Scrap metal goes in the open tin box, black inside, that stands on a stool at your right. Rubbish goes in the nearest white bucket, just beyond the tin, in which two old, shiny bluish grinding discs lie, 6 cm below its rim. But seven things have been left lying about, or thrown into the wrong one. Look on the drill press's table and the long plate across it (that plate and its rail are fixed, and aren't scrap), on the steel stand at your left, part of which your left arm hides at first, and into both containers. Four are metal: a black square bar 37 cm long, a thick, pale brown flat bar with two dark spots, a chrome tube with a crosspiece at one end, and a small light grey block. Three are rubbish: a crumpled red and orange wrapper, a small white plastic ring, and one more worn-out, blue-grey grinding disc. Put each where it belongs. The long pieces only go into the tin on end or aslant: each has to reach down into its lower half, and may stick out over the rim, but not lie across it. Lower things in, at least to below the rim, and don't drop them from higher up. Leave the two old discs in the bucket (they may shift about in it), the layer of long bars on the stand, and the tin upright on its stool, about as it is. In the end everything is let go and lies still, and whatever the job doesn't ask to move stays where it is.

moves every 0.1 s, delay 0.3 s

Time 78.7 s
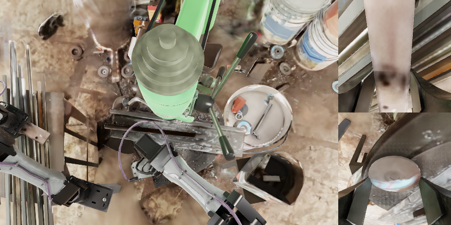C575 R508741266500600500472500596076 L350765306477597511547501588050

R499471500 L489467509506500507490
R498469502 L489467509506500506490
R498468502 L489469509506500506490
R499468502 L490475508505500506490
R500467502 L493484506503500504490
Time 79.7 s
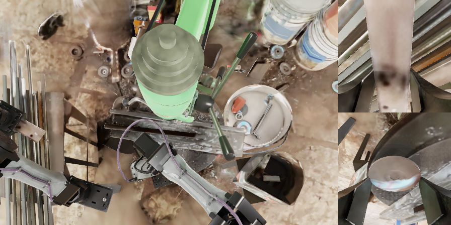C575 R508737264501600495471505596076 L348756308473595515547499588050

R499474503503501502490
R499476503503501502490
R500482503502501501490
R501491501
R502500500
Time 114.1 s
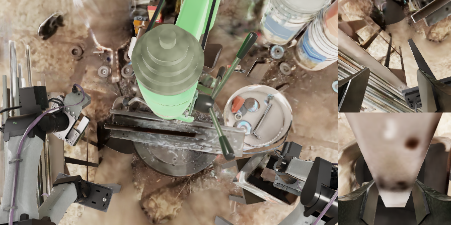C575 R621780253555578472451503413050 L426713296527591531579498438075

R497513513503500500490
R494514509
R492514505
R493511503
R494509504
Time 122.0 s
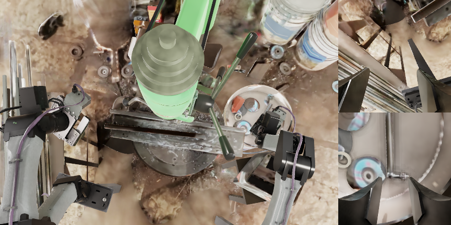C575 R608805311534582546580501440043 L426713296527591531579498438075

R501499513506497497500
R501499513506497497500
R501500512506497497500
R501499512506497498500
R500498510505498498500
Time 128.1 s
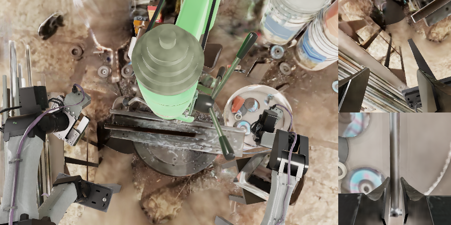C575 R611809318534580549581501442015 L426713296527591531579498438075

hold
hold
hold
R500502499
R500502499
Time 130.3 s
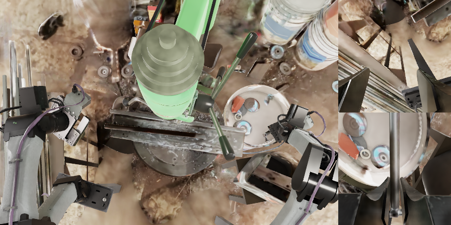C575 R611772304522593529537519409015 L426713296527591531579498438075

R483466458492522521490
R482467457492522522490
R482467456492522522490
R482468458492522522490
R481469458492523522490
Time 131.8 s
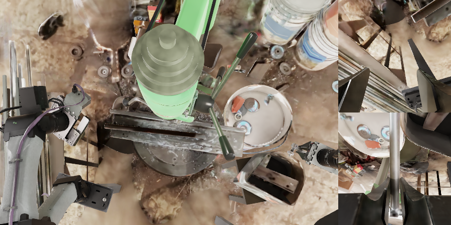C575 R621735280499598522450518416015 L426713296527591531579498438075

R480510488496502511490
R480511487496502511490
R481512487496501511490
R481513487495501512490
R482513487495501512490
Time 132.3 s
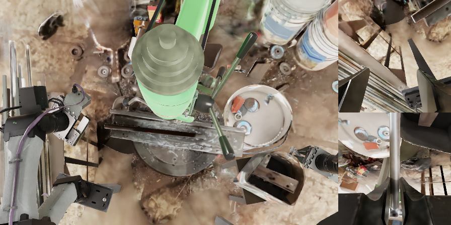C575 R618738277496598519446514417015 L426713296527591531579498438075

R482512488495501511490
R481512488495501511490
R480512488495501512490
R481511489495501512490
R481511489495501511490
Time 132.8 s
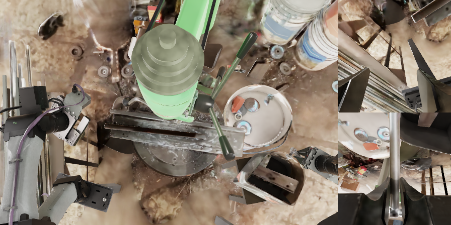C575 R619739277496598520445514418015 L426713296527591531579498438075

R481511489495501511490
R482509489495501510490
R486506490496501509490
R490502492497500506490
R493501494498500504490
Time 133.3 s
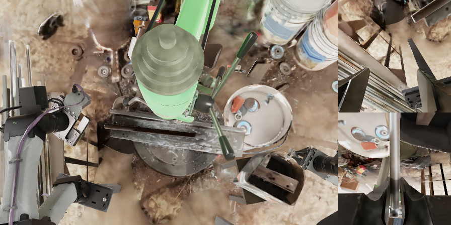C575 R617741276492598518444511418015 L426713296527591531579498438075

R496500497
R498500498
hold
hold
hold
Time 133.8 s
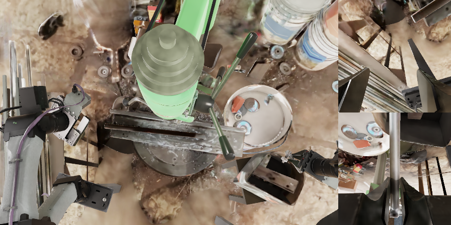C575 R614741274486598516443505418015 L426713296527591531579498438075

hold
R504512506502499497490
R508523511504498495490
R509537512504498495490
R509543513505498495490
R509537513505498494490
R509536512505498494490
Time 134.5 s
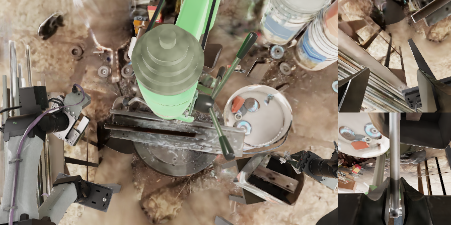C575 R614747273485598515443504418015 L426713296527591531579498438075

R509536512505498494490
R508538511505498495490
R506539508504498496490
R506536508504498496490
R506531509504498495490
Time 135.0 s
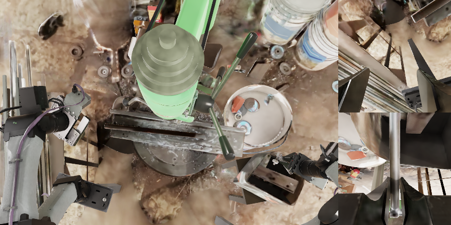C575 R614764273485598514443503418015 L426713296527591531579498438075

R507520510504498495490
R506516510504498495490
R507515509504498496490
R506516508503498496490
R505514508503498496490
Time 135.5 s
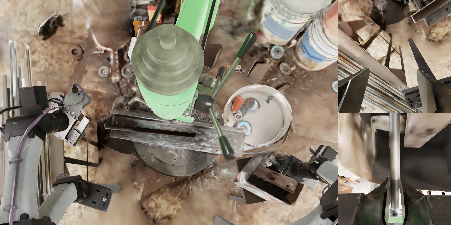C575 R613776273485598514443503418015 L426713296527591531579498438075

R506508509503498496490
R507506510503498496490
R506507508503498496490
R505509507502498497490
R505509508502498497490
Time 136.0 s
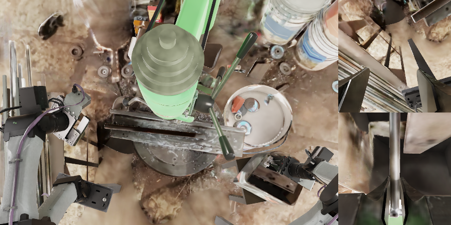C575 R613781272484598514443502418015 L426713296527591531579498438075

R505507508502498497490
R506504508502498497490
R507502509502498497490
R506502509502498497490
R506502509502498497490
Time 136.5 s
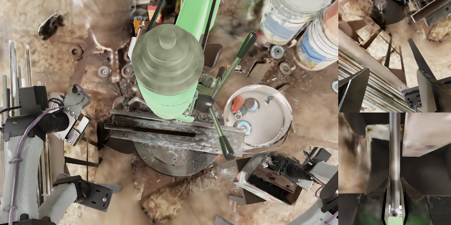C575 R612783272484598513443502418015 L426713296527591531579498438075

R506502509502498497490
R506502508502498497490
R506501505502499497490
R504501504502499497490
R503501503
hold
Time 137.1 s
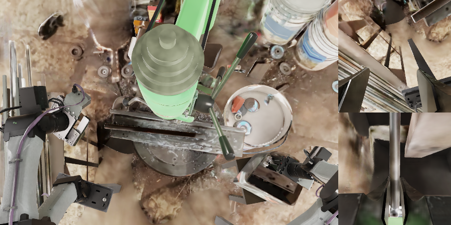C575 R613784273485598514443503418015 L426713296527591531579498438075

hold
hold
R498499498
R498499497
R497499497
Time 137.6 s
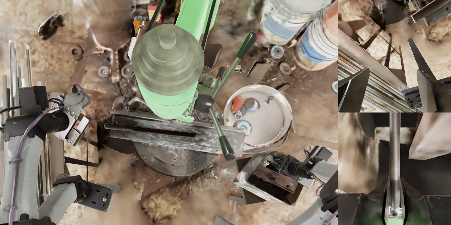C575 R615784274487598516444506417015 L426713296527591531579498438075

R497499497
R497499497
R498499497
R498499498
R498499498
R498499498499500501516
R498499498499500501516
R498499498499500501514
R499499499
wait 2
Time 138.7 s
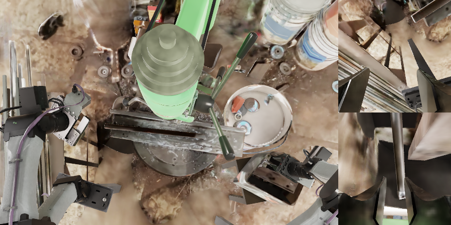C575 R614784274487598515444506417030 L426713296527591531579498438075

hold
R495485493497500503500
R492472486495500506500
R490451483494500507500
R491436483495500506500
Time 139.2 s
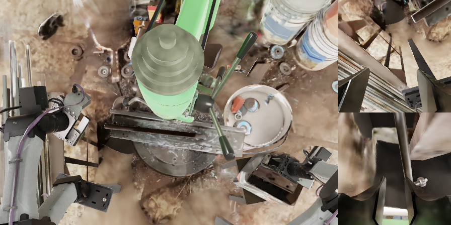C575 R613784272486598514445503417030 L426713296527591531579498438075

R491429492498499504500
R491429498500499504500
R481436506501496504500
R472440513502494504500
R463445522504491504500
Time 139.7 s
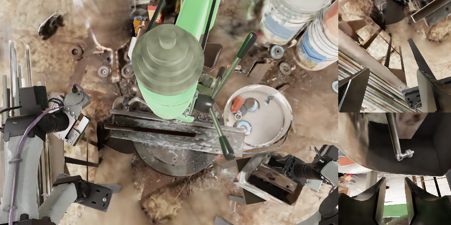C575 R610760269481598509445497416030 L426713296527591531579498438075

R459447526505490504500
R457452528505491504500
R455455528505492504500
R457461527505494504500
R462466525505495503500
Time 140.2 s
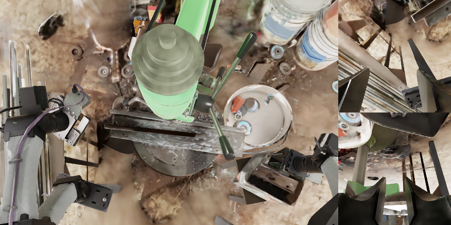C575 R595743275476597508459497409030 L426713296527591531579498438075

R467469524505497503500
R467472524506497503505
R466473526506497503505
R464473527507497503500
R463476528507497503500
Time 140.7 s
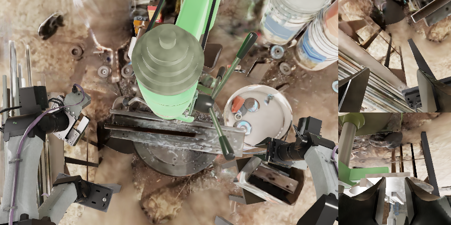C575 R577733281471595506472497404032 L426713296527591531579498438075

R462479527507498503500
R462481527507498503500
R475484523506500502500
R475488523506501502500
R474493523506501502500
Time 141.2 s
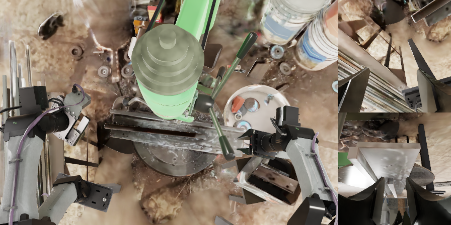C575 R558728286468594506483500401034 L426713296527591531579498438075

R472495524506501502500
R473496526507501502500
R484496527507502502500
R489500524506503502500
R490503522505503502500
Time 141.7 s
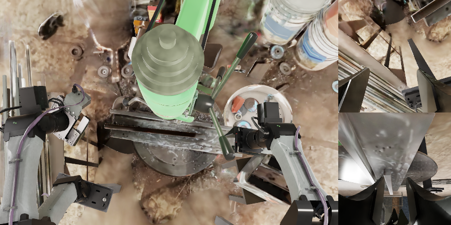C575 R547726287467594505487501401034 L426713296527591531579498438075

R488504520505503502500
R488505519505502502500
R490505518504502502500
R491506517504502502500
R491506516503502502500
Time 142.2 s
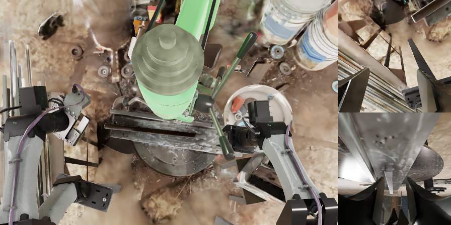C575 R543727289466594506487502401034 L426713296527591531579498438075

R490506516504502502500
R493505515504502502500
R496504515504503502500
R498504514503503502500
R498504513503503502500
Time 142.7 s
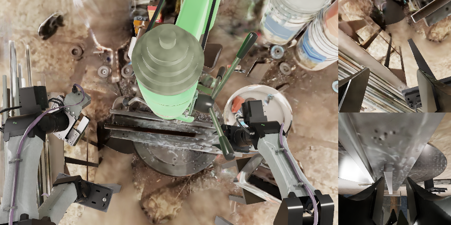C575 R540728289466594506488502401034 L426713296527591531579498438075

R498504513503502502500
R498504513503502502500
R499503511502502501500
R499500509
R500498506
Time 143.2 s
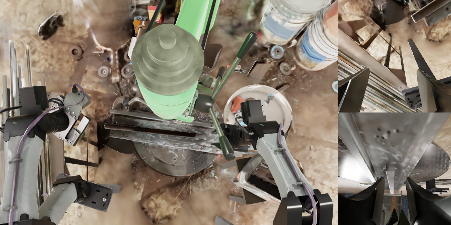C575 R540729291466594507487503401034 L426713296527591531579498438075

R500497505
R500497504
R500497503
R500498502
hold
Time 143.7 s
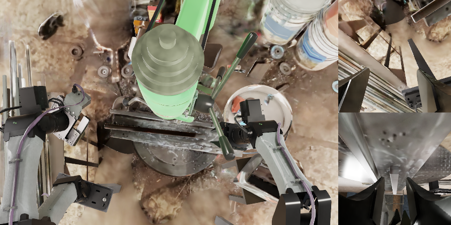C575 R540730292465593509485504401034 L426713296527591531579498438075

hold
hold
R493504503501501500500
R486509506502502500500
R481513506
R482515504501502500500
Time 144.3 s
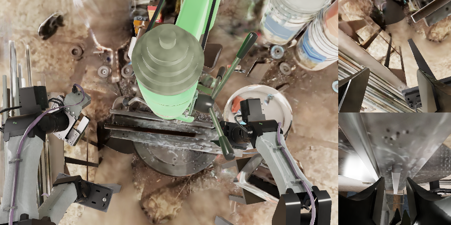C575 R539729293465593510485505401034 L426713296527591531579498438075

R489513501
R493512498
R493512495
R494513493497501498500
R494514492497500498500
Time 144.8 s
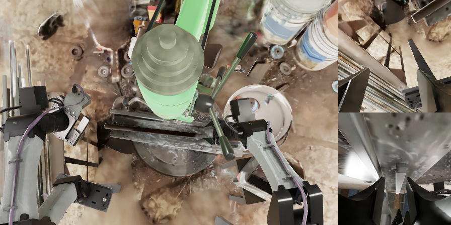C575 R533731296464592512484507402034 L426713296527591531579498438075

R495514493497500498500
R497511494498500498500
R496510494
R496509494
R497509494
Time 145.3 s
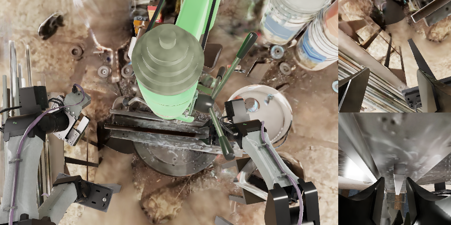C575 R529733295464592511484505401034 L426713296527591531579498438075

R500509494498500498500
R503509494498500497500
R503509494498500497500
R503508495
R503507496
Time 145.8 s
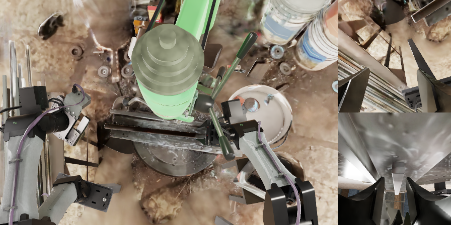C575 R528733295463592511484505401034 L426713296527591531579498438075

R503507496499500498466
R503507495499500498466
R503506496499500498484
R503506496499500498484
R503506496499500498484
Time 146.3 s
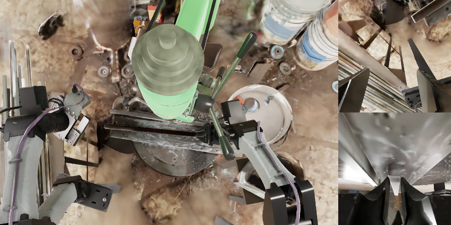C575 R527734294463592510484505401017 L426713296527591531579498438075

R503506496
R503506496
R503506496
R503506496
R503506496
R503506496
R503506496
R503506496
R503506496
R503506496
R503506496
R503506496
R503506496
R509505494499499498490
R516504491499498498490
R526505488499496498490
R535504484499494498490
R549504482498495497490
R557504481498497495490
R549504481497498494490
R549504479496498494490
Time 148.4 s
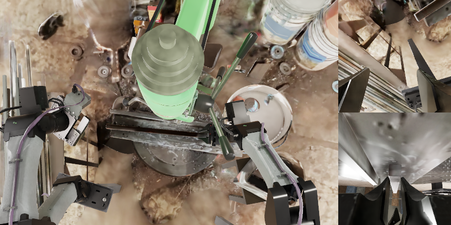C575 R534734294459591511487507401017 L426713296527591531579498438075

R550504478496498493490
R546504478495498493490
R550504477495498493490
R552504476495498493490
R546504478495498494490
